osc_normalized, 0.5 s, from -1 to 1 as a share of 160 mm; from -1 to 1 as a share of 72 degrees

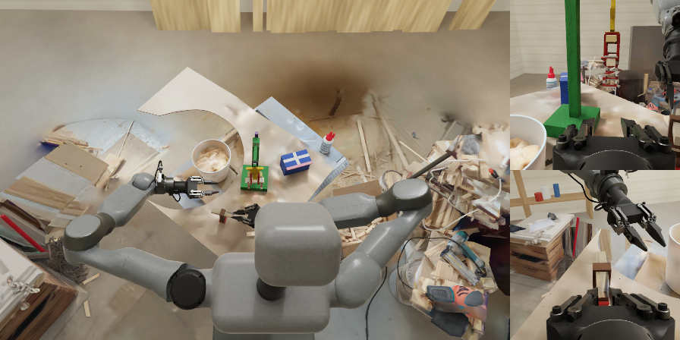R 313 127 105, 20 84 -50, 97 -24 -1, 17. L 430 203 117, 10 -96 -25, -99 -10 1, 40. Camera -119 35 1295, 47 0 -88, 0 -100 -1

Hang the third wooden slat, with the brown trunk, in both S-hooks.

[0.206, -0.353, 0.114, 0.000, 0.000, 0.079, 1.00, 0.002, 0.008, 0.003, 0.001, -0.006, -0.004, 0.08]
